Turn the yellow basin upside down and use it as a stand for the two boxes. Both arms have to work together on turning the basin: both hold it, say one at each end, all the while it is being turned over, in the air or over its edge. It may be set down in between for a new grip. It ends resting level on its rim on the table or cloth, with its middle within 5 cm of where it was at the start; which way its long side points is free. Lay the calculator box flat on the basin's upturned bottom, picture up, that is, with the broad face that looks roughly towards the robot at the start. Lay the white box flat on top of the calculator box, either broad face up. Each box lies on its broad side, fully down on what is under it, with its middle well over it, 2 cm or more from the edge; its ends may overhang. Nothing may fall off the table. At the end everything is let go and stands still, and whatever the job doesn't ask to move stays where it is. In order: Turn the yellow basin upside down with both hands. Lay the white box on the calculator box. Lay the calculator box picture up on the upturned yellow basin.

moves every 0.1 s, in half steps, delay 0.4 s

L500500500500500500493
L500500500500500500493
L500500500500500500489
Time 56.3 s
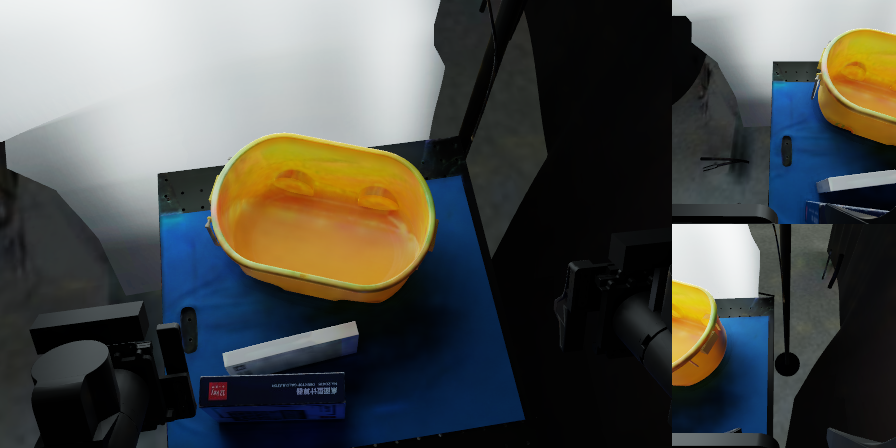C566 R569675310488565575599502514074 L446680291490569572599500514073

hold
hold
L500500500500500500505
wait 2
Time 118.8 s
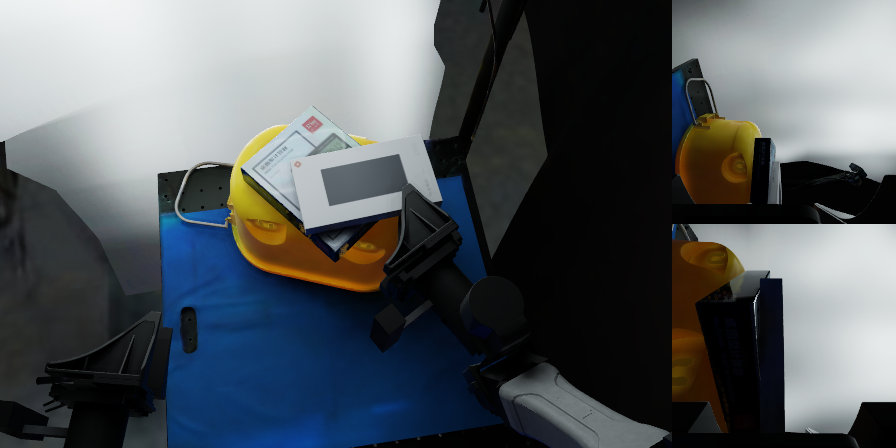C566 R518682346437501578499400500037 L449678304507504600502400504053

R535510455
R550488443
R555474436
R552472441506500503500
R546474451506500503500
R537476461
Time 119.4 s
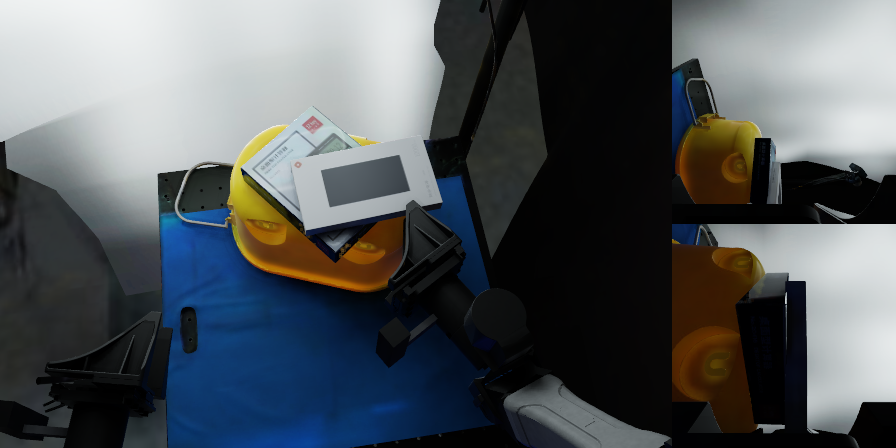C566 R521687341437506578497400505037 L449678304507504600502400504053

R529476468
R524476475
R522478479
R519484481
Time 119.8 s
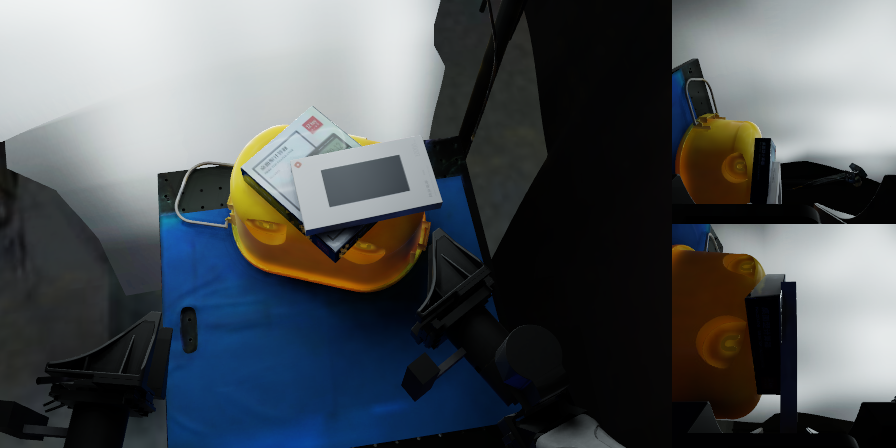C566 R528685331437505578497400504037 L449678304507504600502400504053

R517490482
R517496484
R517500484
R517504484
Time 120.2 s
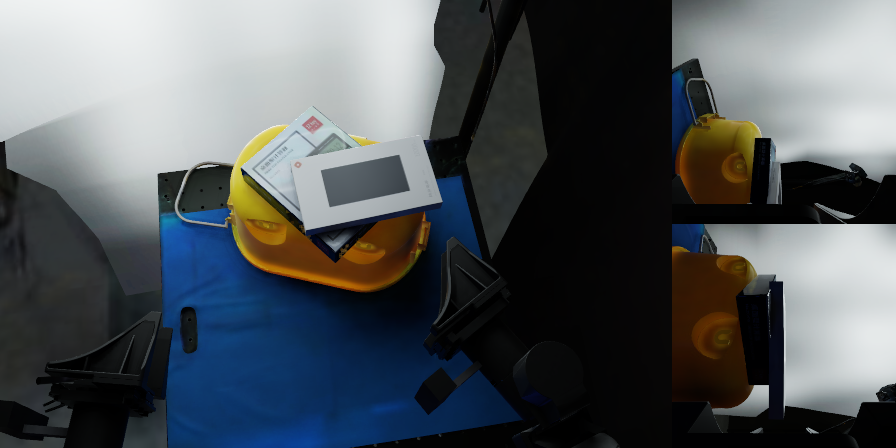C566 R531681328437502578498400502037 L449678304507504600502400504053

R514508490494500497500
R509512493494500497500
R507514497494500497500
R507514497494500497500
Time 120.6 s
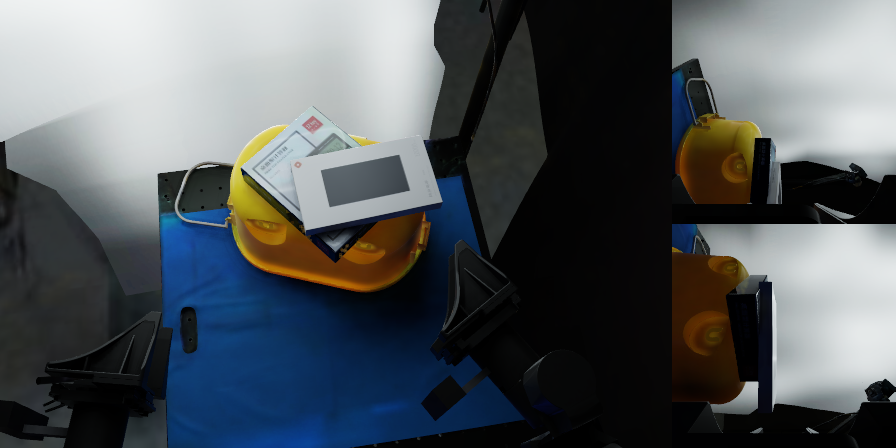C566 R533679325437500578499400500037 L449678304507504600502400504053

R507514497494500497500
R507514497494500497500
R507512497
R504504499
R502500498
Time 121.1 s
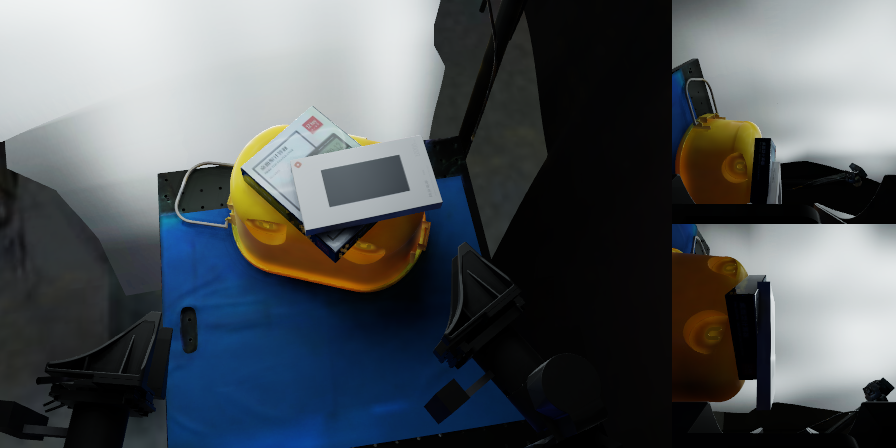C566 R533678325437500578499400500037 L449678304507504600502400504053

hold
hold
hold
hold
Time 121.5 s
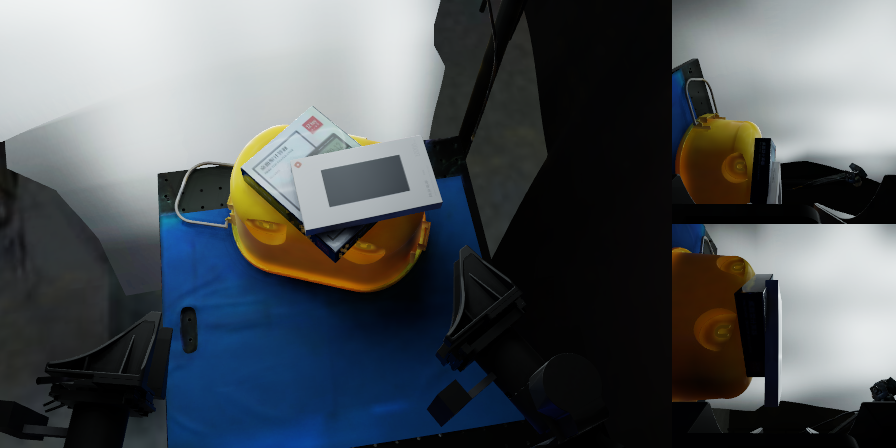C566 R534680324437503578498400502037 L449678304507504600502400504053

hold
hold
hold
hold
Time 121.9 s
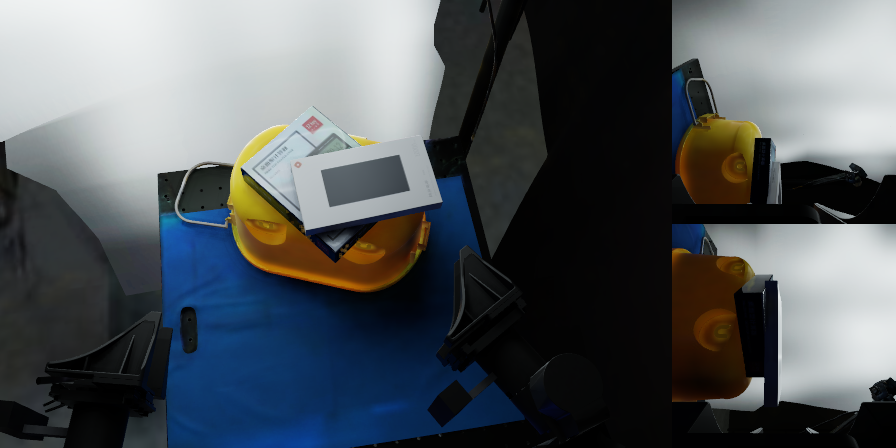C566 R534680324437503578498400502037 L449678304507504600502400504053

hold
hold
hold
hold
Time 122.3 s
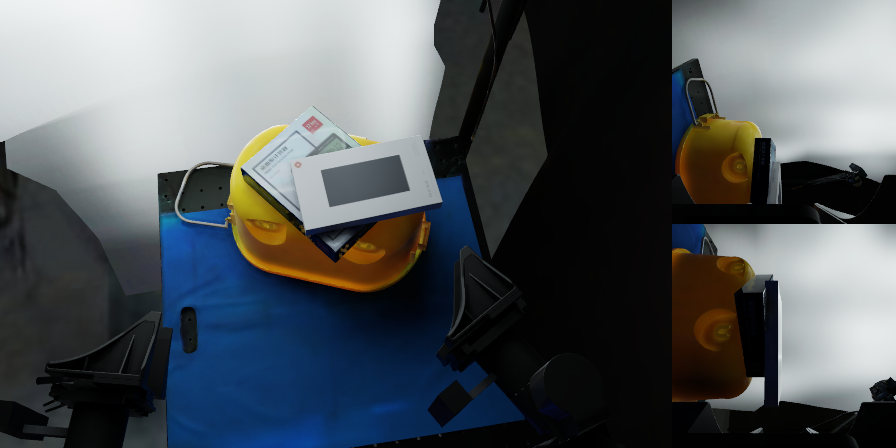C566 R534680324437503578498400502037 L449678304507504600502400504053

hold
hold
hold
hold
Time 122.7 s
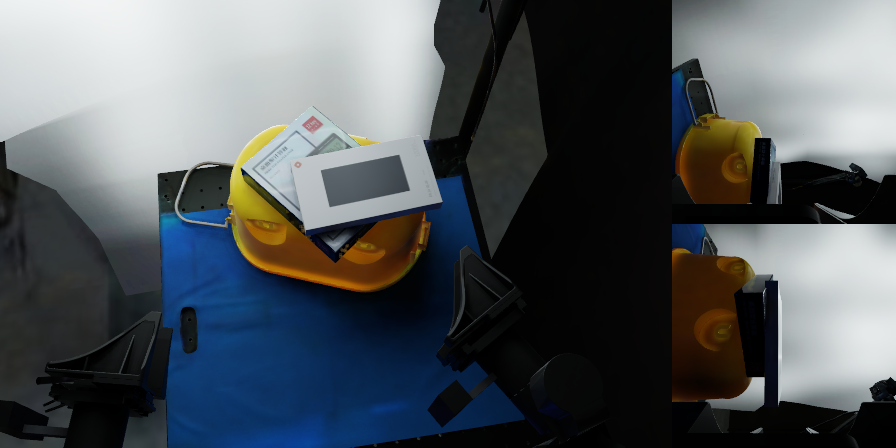C566 R534680324437503578498400502037 L449678304507504600502400504053

done
